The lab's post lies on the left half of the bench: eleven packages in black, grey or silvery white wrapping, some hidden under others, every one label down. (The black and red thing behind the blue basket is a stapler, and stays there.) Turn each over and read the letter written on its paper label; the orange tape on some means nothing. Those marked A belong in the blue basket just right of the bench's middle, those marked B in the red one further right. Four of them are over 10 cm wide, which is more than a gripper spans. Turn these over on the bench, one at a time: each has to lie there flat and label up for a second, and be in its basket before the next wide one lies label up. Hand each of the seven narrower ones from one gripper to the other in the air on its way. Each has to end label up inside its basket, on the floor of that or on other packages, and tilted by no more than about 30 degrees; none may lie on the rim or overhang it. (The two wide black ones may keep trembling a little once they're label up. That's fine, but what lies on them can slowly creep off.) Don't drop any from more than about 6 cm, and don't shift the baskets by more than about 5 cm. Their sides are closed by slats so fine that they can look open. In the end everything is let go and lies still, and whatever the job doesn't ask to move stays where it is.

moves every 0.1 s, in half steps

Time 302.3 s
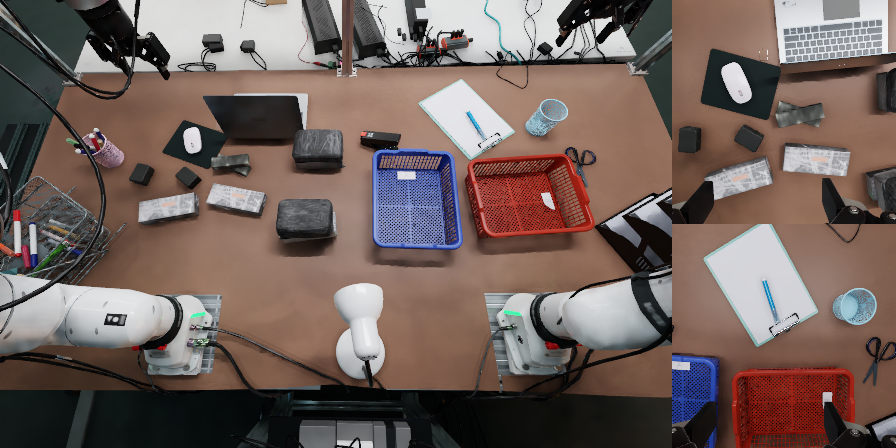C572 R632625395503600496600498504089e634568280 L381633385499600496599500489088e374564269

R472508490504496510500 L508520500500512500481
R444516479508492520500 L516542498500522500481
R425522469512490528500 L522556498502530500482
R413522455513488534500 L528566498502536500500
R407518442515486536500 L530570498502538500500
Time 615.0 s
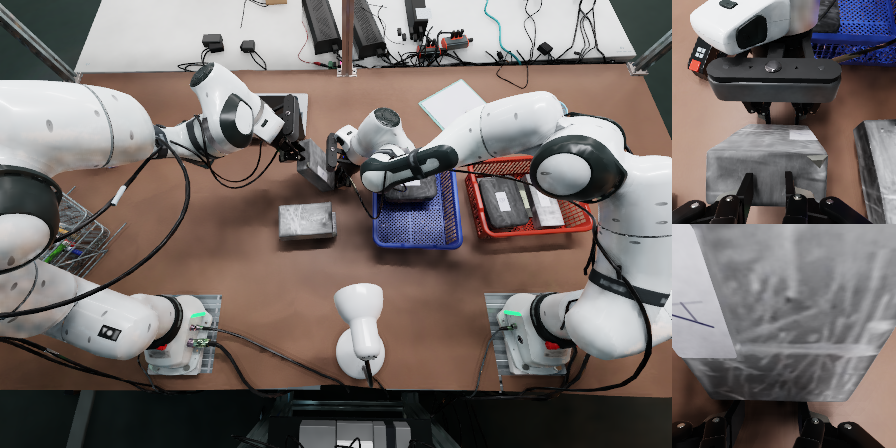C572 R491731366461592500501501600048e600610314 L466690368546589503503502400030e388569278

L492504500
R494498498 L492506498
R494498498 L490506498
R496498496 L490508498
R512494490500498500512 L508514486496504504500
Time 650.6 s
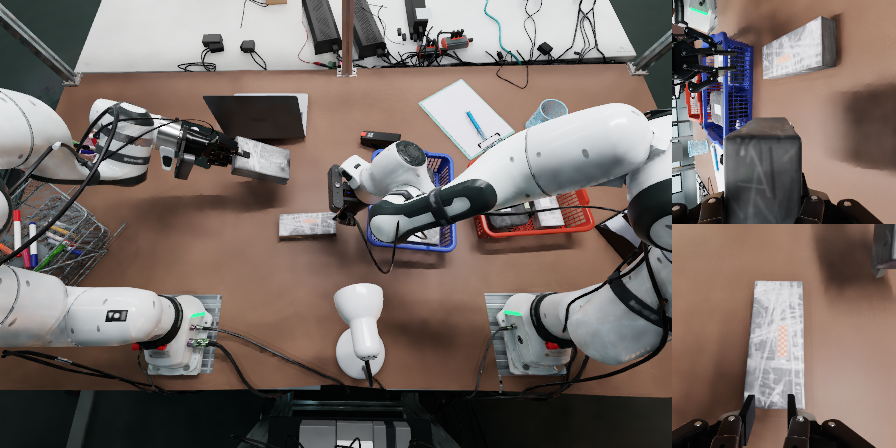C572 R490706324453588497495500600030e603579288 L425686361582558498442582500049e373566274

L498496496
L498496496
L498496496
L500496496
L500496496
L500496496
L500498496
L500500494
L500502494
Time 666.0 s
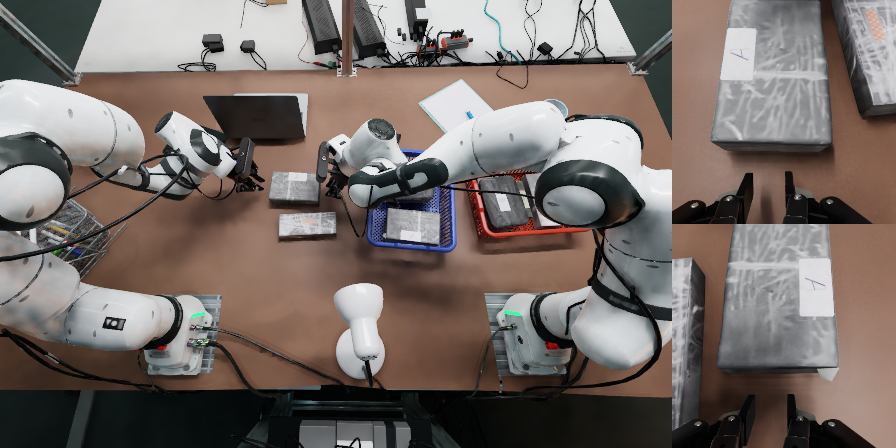C572 R484723352460591500507503600030e592599301 L427722358544590496494499400030e382573288

R476502514506504500500 L522528500502506502500
R470500516506502502500 L520528504
R468502515 L518526508
R472504516 L516524510
R474508516 L518522512
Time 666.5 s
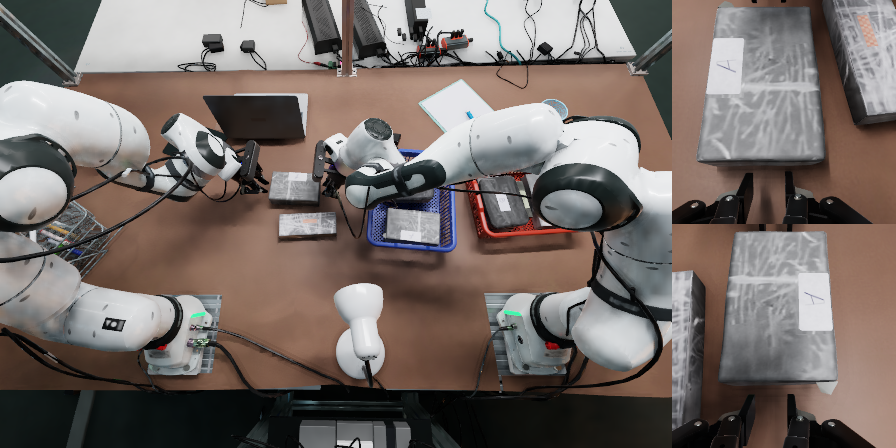C572 R481721352459591502507501600030e591599300 L431723356544590495492499400030e384573288

R476512514 L522522514
R476516514 L524522514
R476516514 L526522514
R478518514 L520522516
R480518514 L516522518
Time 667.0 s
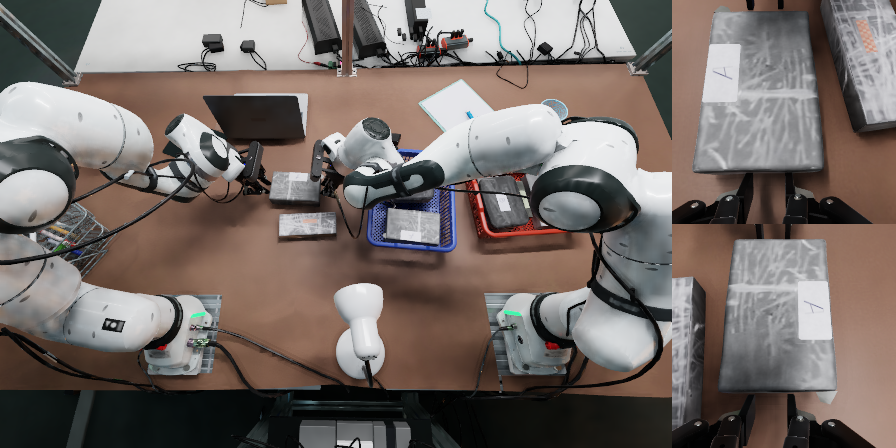C572 R480720352459591502507501600030e590599300 L433723355544590495491499400030e384573288

R482520514 L512522518
R482520514 L512522518
R484518512 L512522518
R484512508 L512522518
R486504504 L514520516
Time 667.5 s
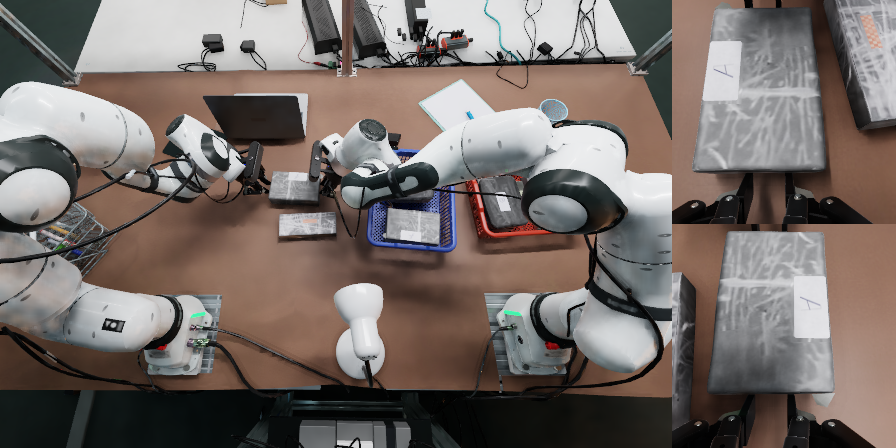C572 R479723354460591503508500600030e588601300 L432724356543590496492500400030e384573289

R488498502 L516516514
R490496500 L518510510
R492496500 L518502506
R492496500 L516496502
R492496500 L514494500
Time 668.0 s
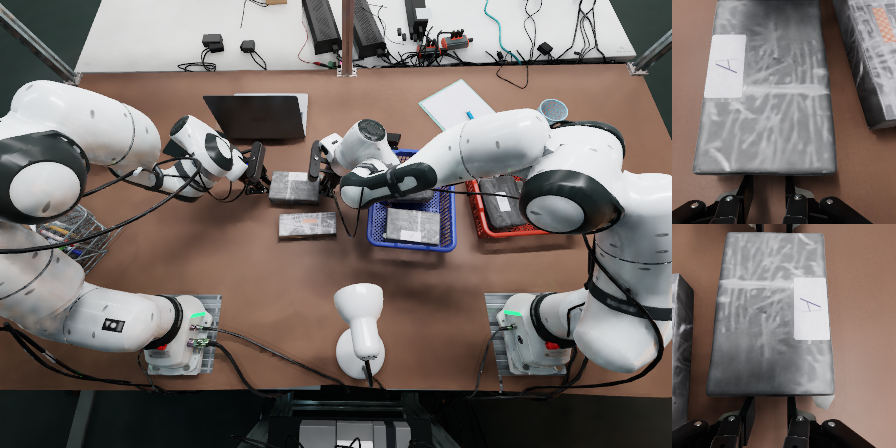C572 R478723354460591503508500600030e588602300 L433726357542590496492499400030e385575292

R494494498 L512492500
R494496498 L512492500
R494496498 L512492500
R494496498 L512492500
R494496498 L512492500
R494496498 L512492500
R494496498 L512492500
R494496498 L512492500
R494496498 L512492500
R498496498 L514476500
R502496498 L516460498
R506498498 L522440498
R510498496 L528422496
R516502494 L538404495
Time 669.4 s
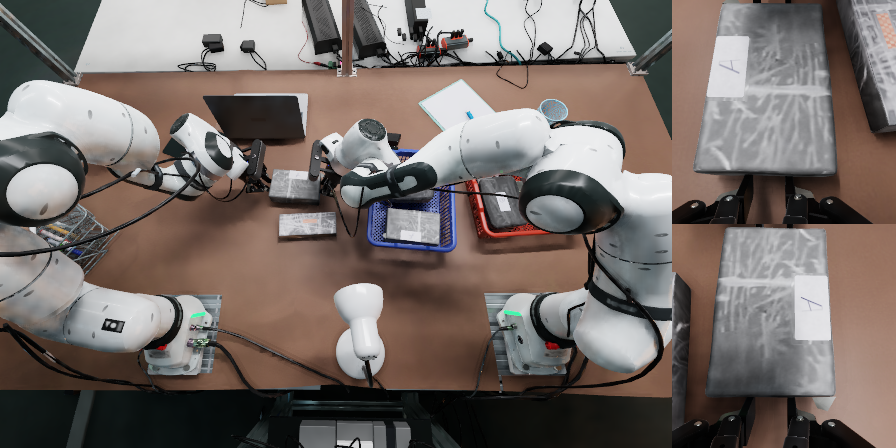C572 R479723355460592503508500600030e588602300 L434724359542591497494500400030e385574290

R518504492 L544392489
R522506486 L554388481
R522506484 L558390475
R520504482 L564398471
R520504482 L565408469
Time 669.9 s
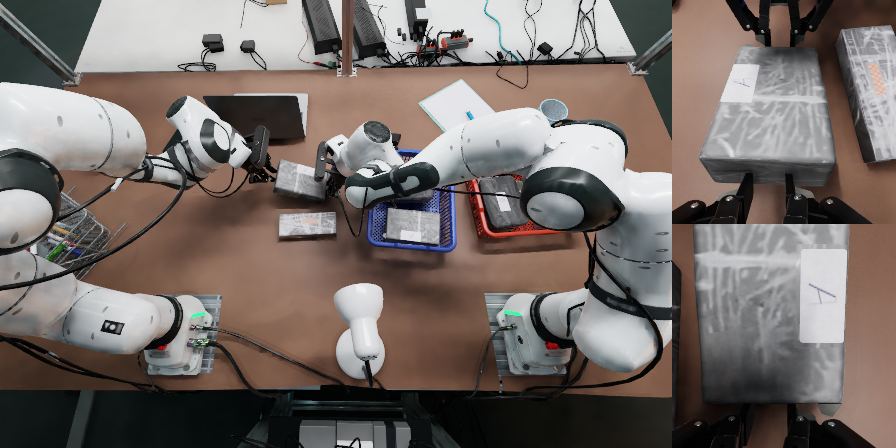C572 R484727356461592503510501599030e589602301 L441709360543590499494501400030e385569281

R518502482502496504505 L567420467
R518500484502496504505 L569428467
R516498486502494506513 L567440469
R512498490502494506508 L565448469496504500500
R508490492502494506515 L556460471496504502500
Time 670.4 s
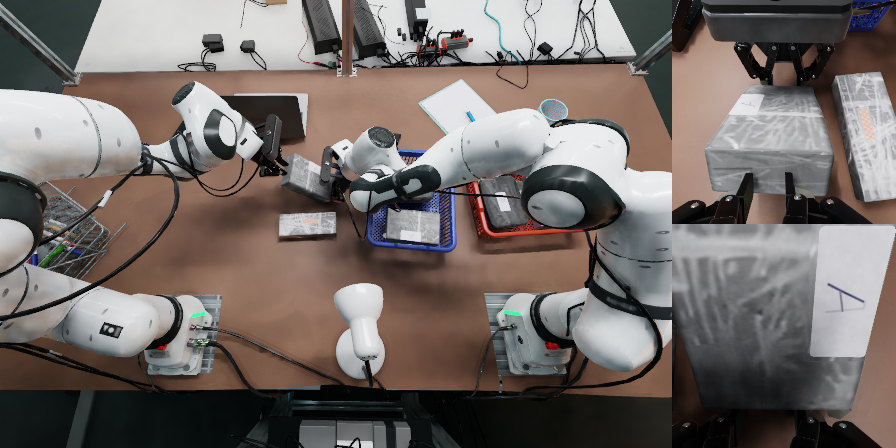C572 R487731354462592503510501599043e589602302 L452697359544590500494502400030e385567275

R500500500500500500507 L500500500500500500500
R500500500500500500507 L500500500
L490508500
L490508500
L490508500
R504490500502498504500 L508502484496502502500
R510484496504494506500 L525496468492506502500
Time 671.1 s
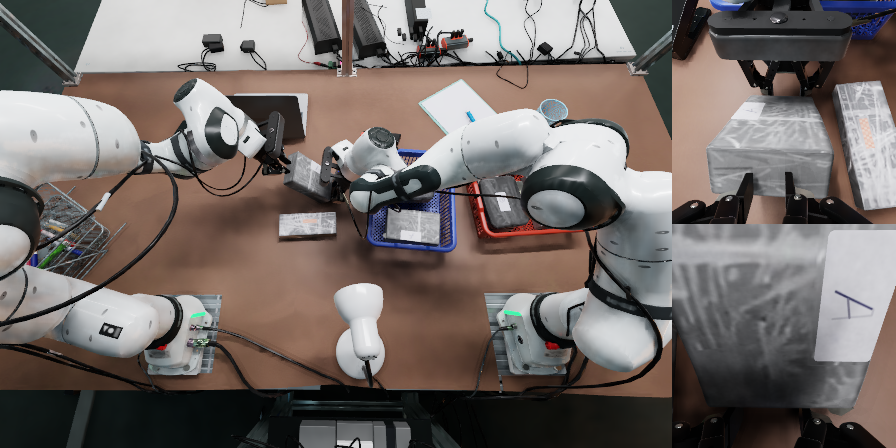C572 R487731354462592503510501599050e589602302 L455696360545590500495503400030e385567274

R512484496504494506507 L541490469492506502500
R516484496504494506507 L553486467494506502500
R520486496502496506514 L563486467494504504500
R500500500500500500507 L500500500500500500500
R500500500500500500506 L500500500
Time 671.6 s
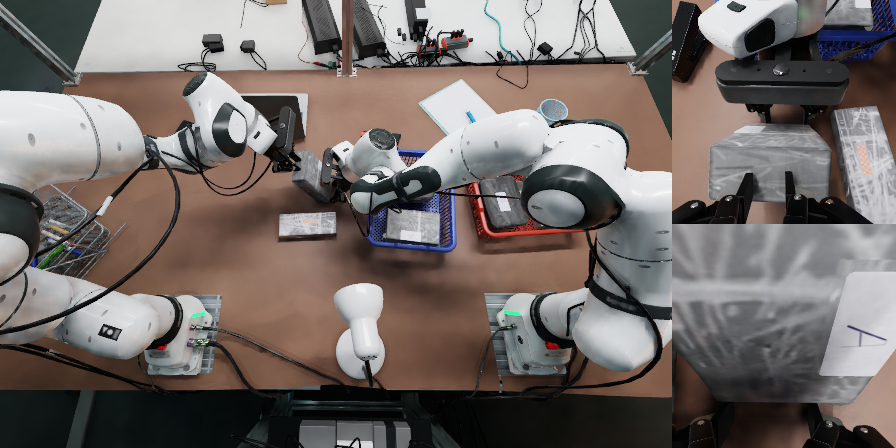C572 R488732353462592503510501600064e590602302 L463691359546589500494503400030e386566273

L480510504
L482510502
L482510502
L482510502
R504498500 L480510502
R504498500 L480510502
R508494498 L490512500
R514492498 L500514498
